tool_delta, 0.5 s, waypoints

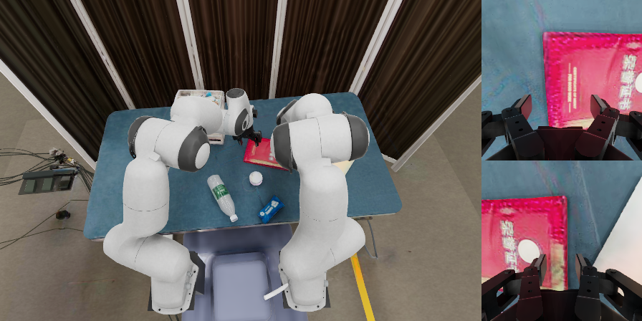R 220 1077 674, -26 96 6, 94 27 -23, 36. L 14 1063 719, 16 99 -5, 96 -17 -24, 70. Camera 1118, -2 86 51, 100 2 0

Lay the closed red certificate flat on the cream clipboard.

R500500500500500500501 L505504518500500500501
